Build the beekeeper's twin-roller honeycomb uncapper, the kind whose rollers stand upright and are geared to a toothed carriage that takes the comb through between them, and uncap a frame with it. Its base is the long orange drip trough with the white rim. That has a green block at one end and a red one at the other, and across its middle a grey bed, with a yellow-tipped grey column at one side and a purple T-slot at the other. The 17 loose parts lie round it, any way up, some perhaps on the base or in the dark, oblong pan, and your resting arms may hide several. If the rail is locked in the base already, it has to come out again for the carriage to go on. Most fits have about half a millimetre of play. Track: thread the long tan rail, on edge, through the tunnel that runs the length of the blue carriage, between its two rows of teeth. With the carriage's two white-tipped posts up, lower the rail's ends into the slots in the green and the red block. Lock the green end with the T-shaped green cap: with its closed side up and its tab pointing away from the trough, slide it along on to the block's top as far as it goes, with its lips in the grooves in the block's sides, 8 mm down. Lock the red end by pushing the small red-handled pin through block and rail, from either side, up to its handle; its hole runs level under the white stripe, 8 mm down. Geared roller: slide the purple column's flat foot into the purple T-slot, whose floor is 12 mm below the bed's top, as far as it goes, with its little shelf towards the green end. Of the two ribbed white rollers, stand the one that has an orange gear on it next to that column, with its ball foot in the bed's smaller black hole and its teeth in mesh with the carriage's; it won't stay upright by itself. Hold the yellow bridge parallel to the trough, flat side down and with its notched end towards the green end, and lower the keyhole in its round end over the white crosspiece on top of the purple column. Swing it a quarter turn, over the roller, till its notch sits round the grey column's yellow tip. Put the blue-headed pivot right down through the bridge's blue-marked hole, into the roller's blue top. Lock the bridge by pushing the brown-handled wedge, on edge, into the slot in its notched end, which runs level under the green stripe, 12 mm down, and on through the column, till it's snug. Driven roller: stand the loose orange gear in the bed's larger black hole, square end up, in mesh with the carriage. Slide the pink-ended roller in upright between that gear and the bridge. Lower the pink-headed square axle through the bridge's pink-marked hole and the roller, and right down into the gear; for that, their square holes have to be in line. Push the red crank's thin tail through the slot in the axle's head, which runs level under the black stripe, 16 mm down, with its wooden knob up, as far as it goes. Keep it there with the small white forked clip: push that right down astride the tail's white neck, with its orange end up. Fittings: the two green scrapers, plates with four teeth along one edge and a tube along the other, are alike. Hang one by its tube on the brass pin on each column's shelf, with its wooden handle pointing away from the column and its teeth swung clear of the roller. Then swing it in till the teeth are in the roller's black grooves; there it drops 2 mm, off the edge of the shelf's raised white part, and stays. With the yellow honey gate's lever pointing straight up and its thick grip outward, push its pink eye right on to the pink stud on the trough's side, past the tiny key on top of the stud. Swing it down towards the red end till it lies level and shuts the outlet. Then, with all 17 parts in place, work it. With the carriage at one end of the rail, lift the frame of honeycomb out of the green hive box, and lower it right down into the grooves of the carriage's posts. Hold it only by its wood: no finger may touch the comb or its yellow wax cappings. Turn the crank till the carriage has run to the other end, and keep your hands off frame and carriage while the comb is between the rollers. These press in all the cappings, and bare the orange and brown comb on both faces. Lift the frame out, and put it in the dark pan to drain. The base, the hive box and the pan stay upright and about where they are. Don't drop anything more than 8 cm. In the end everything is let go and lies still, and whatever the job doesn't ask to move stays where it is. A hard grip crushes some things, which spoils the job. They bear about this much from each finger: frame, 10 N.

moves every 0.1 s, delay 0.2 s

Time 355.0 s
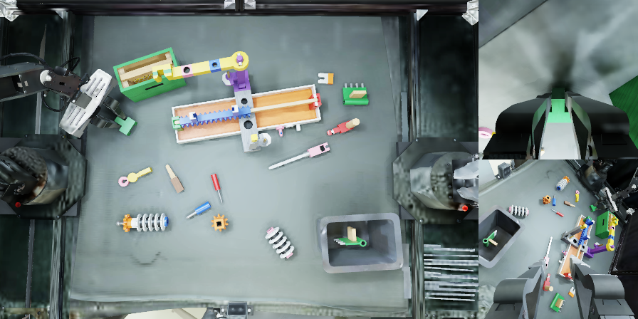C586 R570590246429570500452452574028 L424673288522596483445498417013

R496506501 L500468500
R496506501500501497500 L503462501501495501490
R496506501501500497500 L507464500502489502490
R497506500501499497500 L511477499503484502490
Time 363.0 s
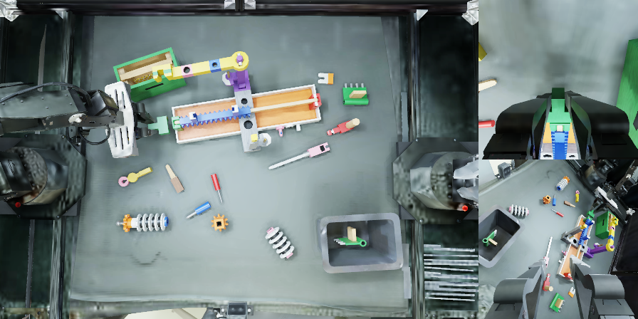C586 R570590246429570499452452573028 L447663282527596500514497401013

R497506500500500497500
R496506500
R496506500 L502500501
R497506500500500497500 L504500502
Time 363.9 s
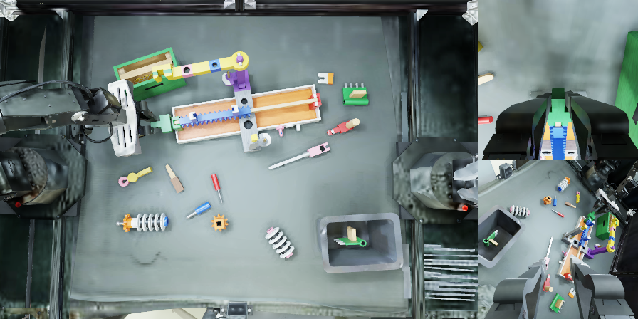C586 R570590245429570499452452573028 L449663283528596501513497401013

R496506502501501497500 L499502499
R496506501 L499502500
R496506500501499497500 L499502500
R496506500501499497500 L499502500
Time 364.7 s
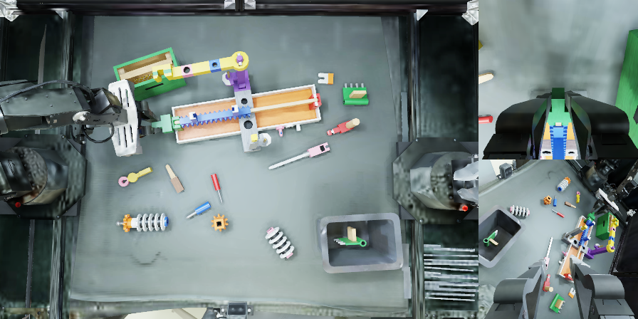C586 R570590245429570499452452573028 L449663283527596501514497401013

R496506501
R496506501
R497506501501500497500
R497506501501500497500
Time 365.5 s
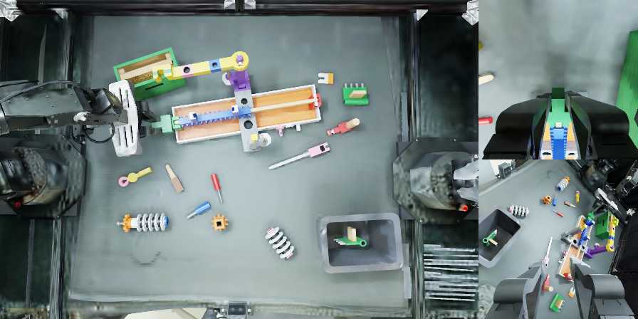C586 R570590246429570500452452573028 L449663283527596501514497401013

R496506500
R497506501500500497500
R497506500500500497500
R496506502
R497506501501500497500
R497506501501500497500
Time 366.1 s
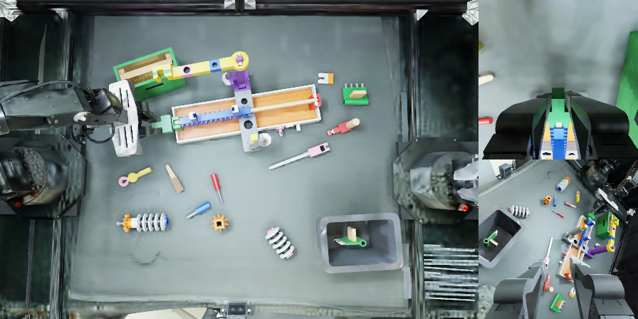C586 R570590245429570499452452574028 L449663283527596501514497401013

R496506501 L500500501500499500490
R496506500
R497506500500500497500
R496506500
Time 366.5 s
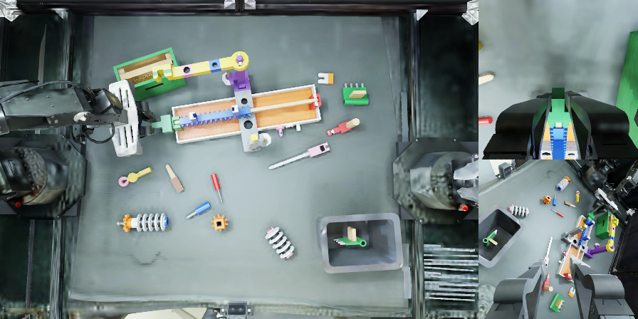C586 R570590246429570500452452573028 L449663283527596501514497401013

R496506500
R497506501501500497500
R497506501501500497500
R496506501
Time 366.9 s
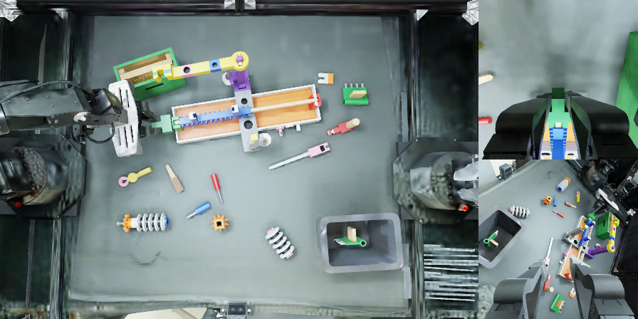C586 R570590245429570499452452574028 L449663283527596501514497401013

R496506500
R496506500
R497506500500500497500
R497506500500500497500
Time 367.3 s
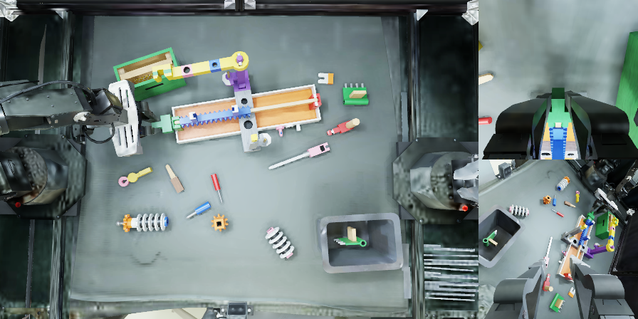C586 R570590246429570499452452573028 L449663283527596501514497401013

R496506501
R496506501
R497506502501500497500
R497506501501500497500
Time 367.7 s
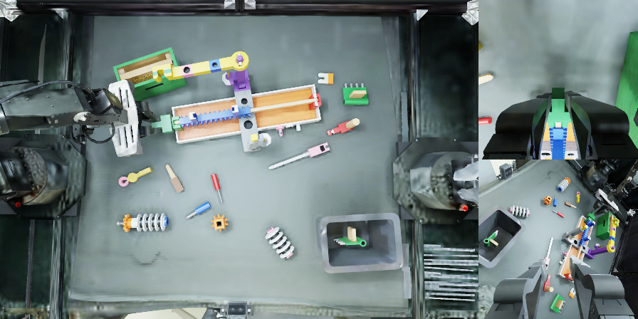C586 R570590245429570499452452574028 L449663283527596501514497401013

R496506502
R496506501
R496506501
R497506501500500497500
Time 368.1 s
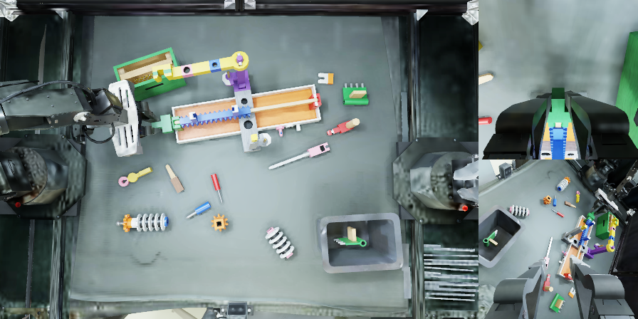C586 R570590245429570499452452573028 L449663283527596501514497401013

R497506501500500497500
R496506502
R496506501
R496506501
R497506500500500497500
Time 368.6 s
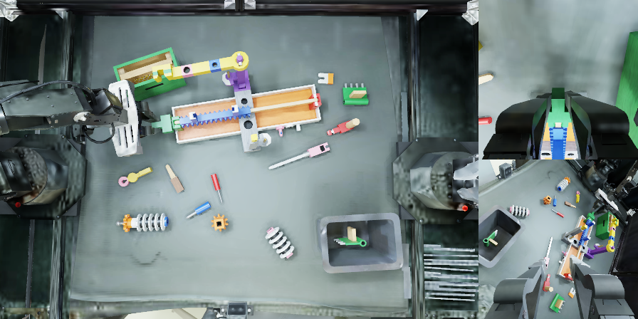C586 R570590246429570499452452573028 L449663283527596501514497401013

R497506501500500497500
R496506500
R496506501
R497506501500500497500
R497506501500500497500
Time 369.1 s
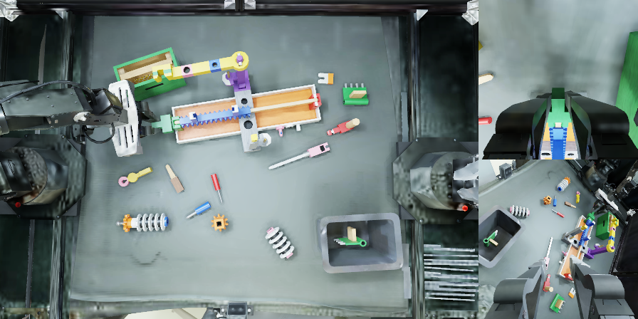C586 R570590245429570499452452573028 L449663283527596501514497401013

R496506502501501497500
R496506502501500497500
R497506500501499497500
R497506500500500497500
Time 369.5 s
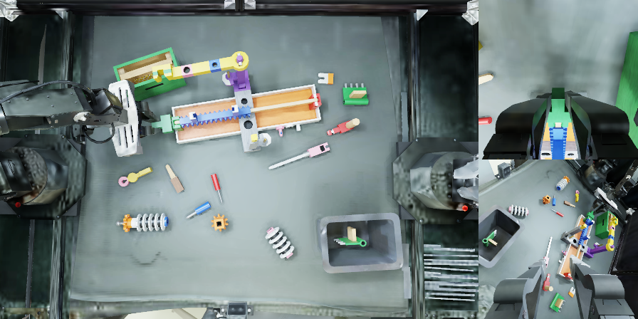C586 R570590245429570499452452573028 L449663283527596501514497401013

R496506501
R496506500
R497506501500500497500
R497506501500500497500
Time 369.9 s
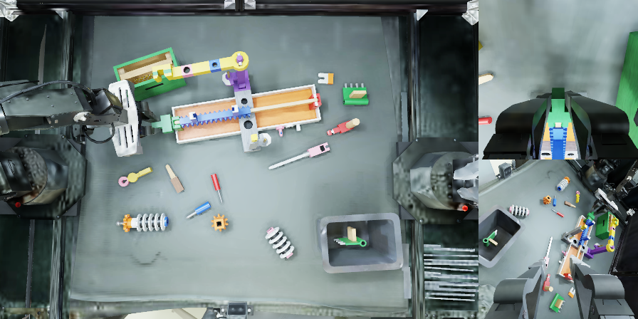C586 R570590245429570499452452573028 L449663283527596501514497401013

R497506501500500497500
R496506501501500497500
R496506502501501497500
R496506500
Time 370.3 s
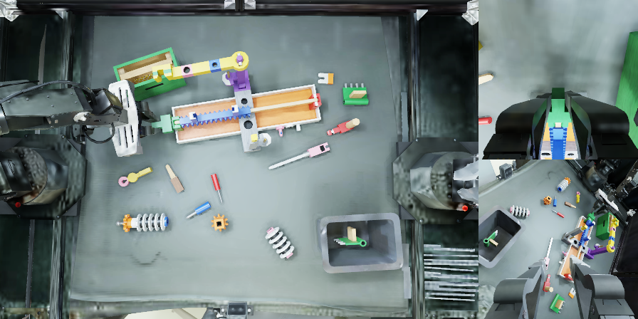C586 R570590246429570499452452573028 L449663283527596501514497401013

R496506500
R496506500501499497500
R496506501
R496506501
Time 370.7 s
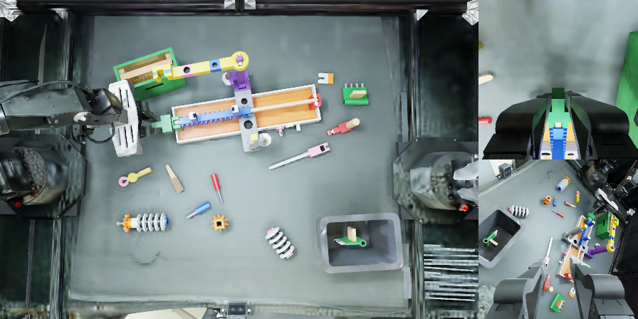C586 R570590245429570499452452573028 L449663283527596501514497401013

R497506502500501497500
R496506501
R496506501
R497506501501500497500
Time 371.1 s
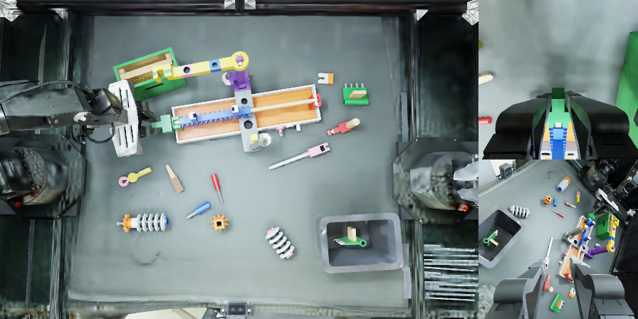C586 R570590245429570499452452574028 L449663283527596501514497401013

R497506501501500497500
R496506500
R496506500
R496506500
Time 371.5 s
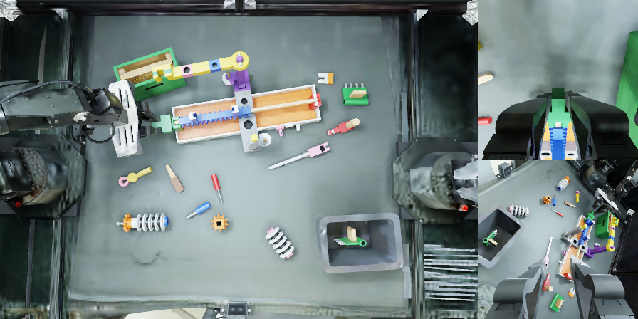C586 R570590246429570500452452573028 L449663283527596501514497401013

R496506500
R497506500500500497500
R497506500500499497500 L501500500
R497506501 L502500500
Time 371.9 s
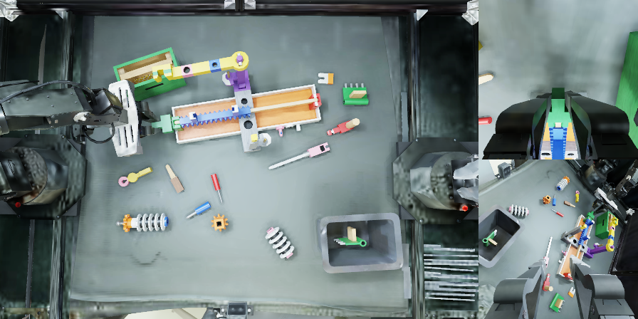C586 R570590246429570500452452573028 L449663283527596501514497401013

R496506502500501497500 L504500501
R496506501500501497500 L505500501
R496506500 L504500500
R496506499 L503501500
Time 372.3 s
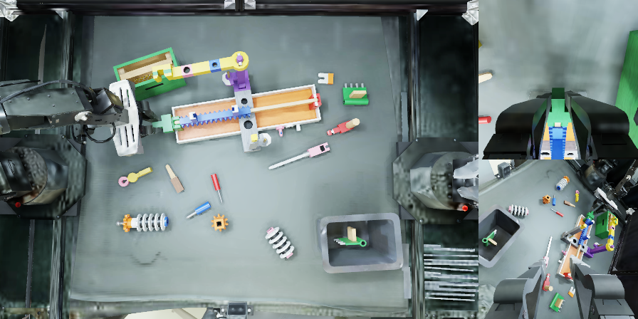C586 R570590246429570500452452574028 L449663283526596501515497401013

R496506500 L503501500
R496506500 L503501500
R496506501 L503500500
R496506501 L503500500
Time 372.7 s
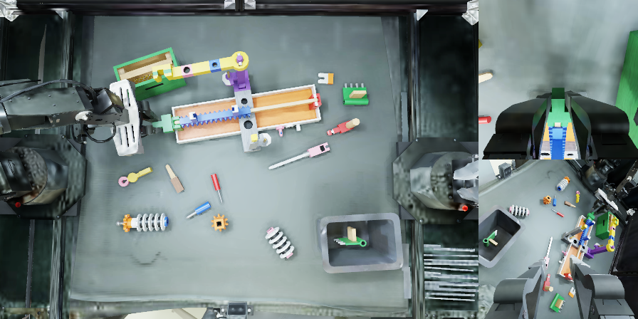C586 R570590245429570499452452573029 L449663283526596501515496401013

R496506501 L503501500
R496506501 L503501500
R496506501 L503501500
R497506501500500497500 L503500500
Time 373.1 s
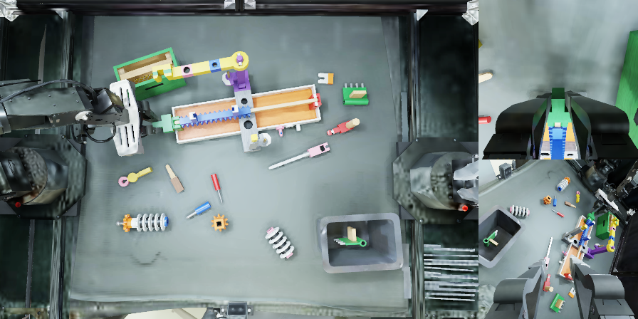C586 R570590245429570499452452573029 L449663283526596501515496401013

R496506501 L503500500
R497506502500501497500 L503501500
R496506502501501497500 L503501500
R496506501 L503501500
R496506499501499497500 L503500500
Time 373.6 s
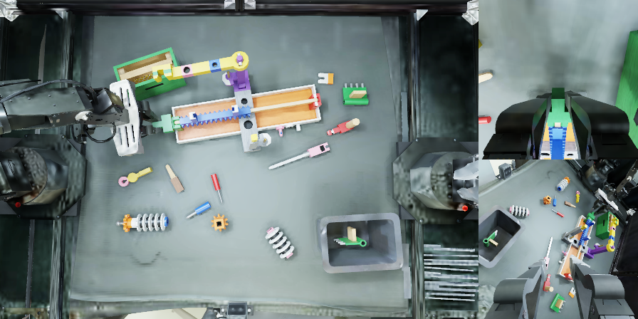C586 R570590246429570500453452574029 L449663283526596501515496401013

R496506500500499497500 L503500500
R496506500 L503501500
R496506502500501497500 L503501500
R497506501500500497500 L503500500
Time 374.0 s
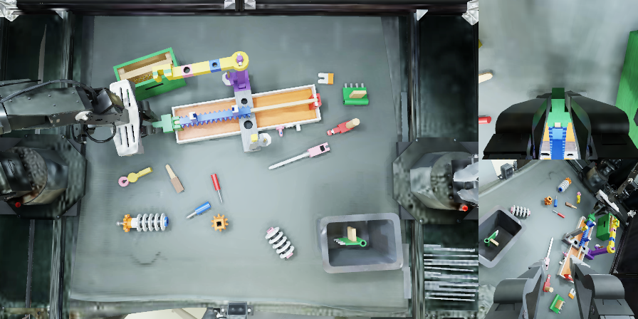C586 R570590245429570499452452573029 L449663283526597501515497401013

R496506501 L503500500
R496506502501500497500 L503500500
R496506502501501497500 L503500500
R497506501501500497500 L503500500
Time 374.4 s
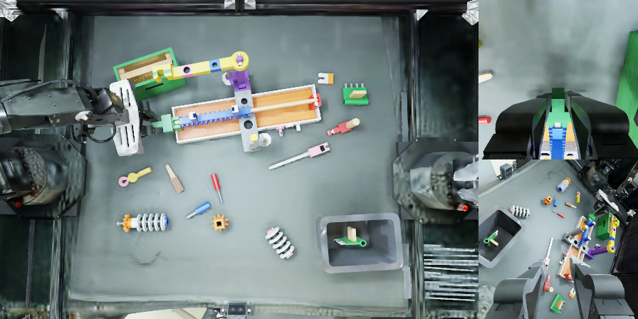C586 R570590246429570499452452573029 L449663283526597501515497401013

R496506499500499497500 L503500500
R496506500 L503500500
R496506501 L503500500
R496506502501501497500 L503500500
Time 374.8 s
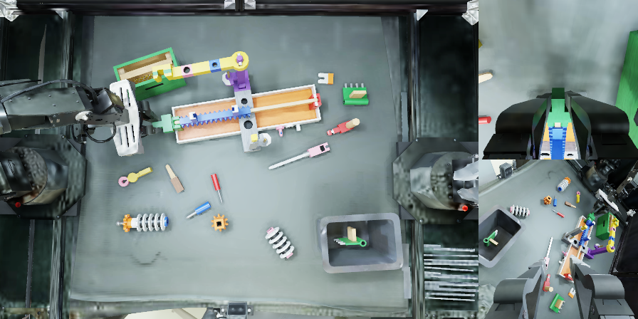C586 R570590245429570499451452573029 L449663283526597501515497401013

R497506502501500497500 L503500500
R496506500 L503500500
R496506501 L503500500
R497506501500500497500 L503500500
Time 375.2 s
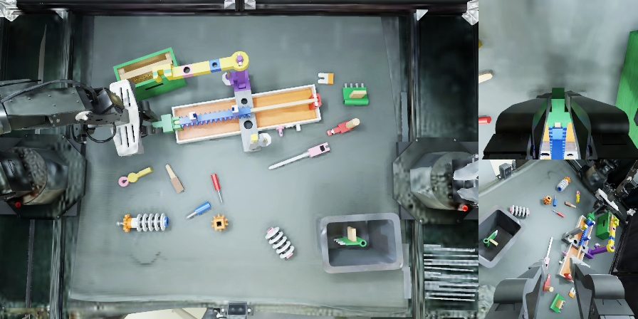C586 R570590245429570499452452573029 L449663283526597501515497401013

R497506501500500497500 L503500500
R496506502500501497500 L502499499
R496506501501500497500 L502499499
R496506501501500497500 L502499499
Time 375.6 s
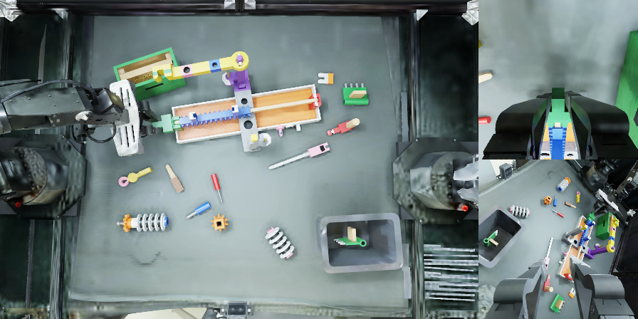C586 R570590246429570499452452574029 L449663283526597501515497401013

R496506500 L502499499
R496506500 L502499499
R497506500500500497500 L502499499
R497506500500500497500 L502499499
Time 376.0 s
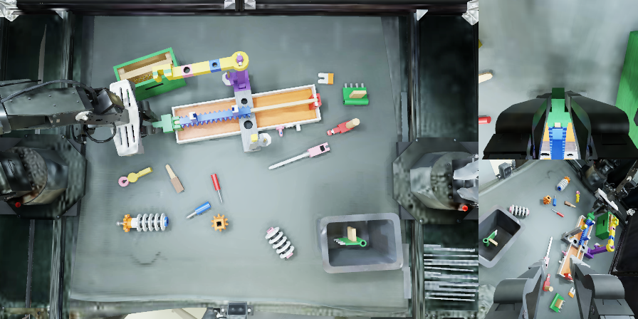C586 R570590246429570499452452573029 L449663283526597501515497401013

R496506501 L502499499
R496506501 L502499500
R497506501501500497500 L502499500
R497506502501500497500 L502499500
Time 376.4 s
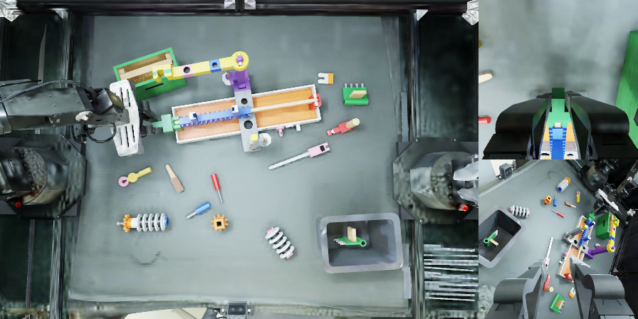C586 R570590245429570499452452573029 L449663283526597501515497401013

R496506501 L502499500
R496506501 L502499500
R497506501500500497500
R497506501500500497500
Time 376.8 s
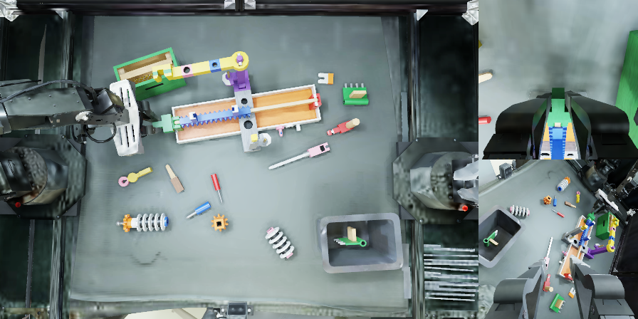C586 R570590245429570499452452573029 L450663283526597501515497401013

R496506502500501497500
R496506502501501497500
R496506501501500497500
R496506500501499497500
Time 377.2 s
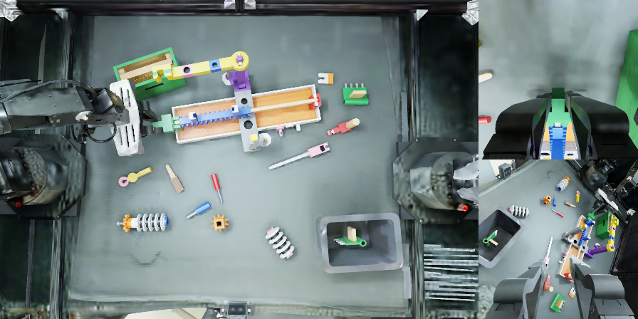C586 R570590246429570500453452574029 L450663283526597501515497401013

R497506500500500497500
R497506501500500497500
R496506501
R496506502500501497500
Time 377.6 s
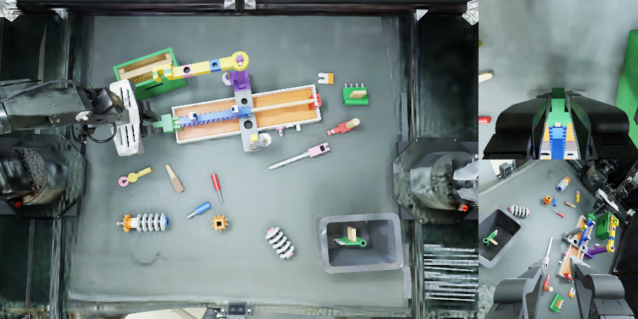C586 R570590245429570499451452573029 L450663283526597501515497401013

R497506501500501497500
R497506501501500497500
R497506501501500497500
R496506500
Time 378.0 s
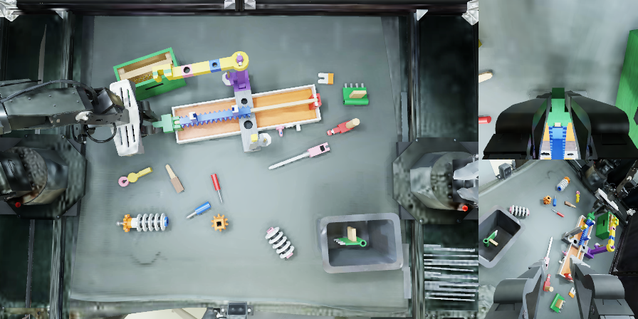C586 R570590246429570499452452574029 L450663283526597501515497401013

R496506500
R496506500
R496506501
R497506500500500497500
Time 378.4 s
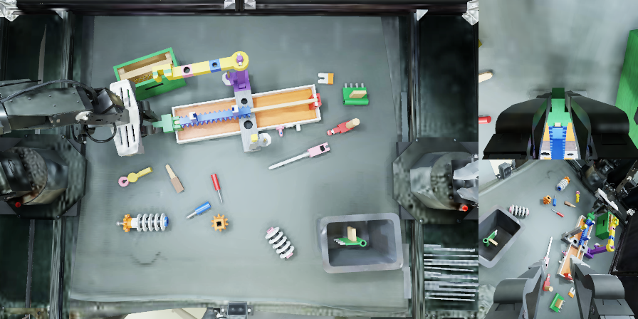C586 R570590246429570499452452573029 L450663283526597501515497401013

R497506501500500497500
R496506501
R496506502
R497506501501500497500
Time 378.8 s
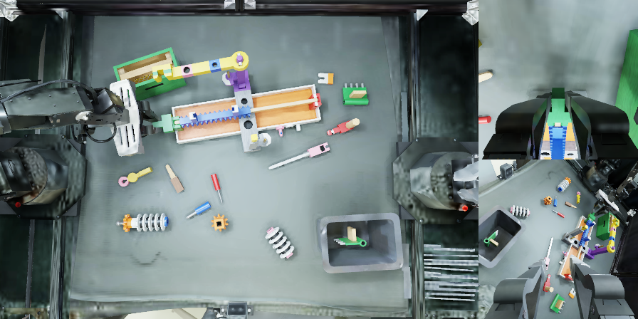C586 R570590245429570499452452573029 L450663283526597501515497401013

R497506501501500497500
R496506501
R496506500
R497506500500500497500
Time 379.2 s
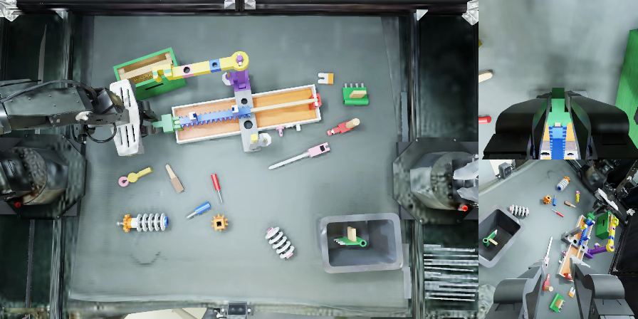C586 R570590246429570499452452573029 L450663283526596501515497401013

R497506501500500497500
R496506501
R496506501 L497501499
R496506501 L494501499
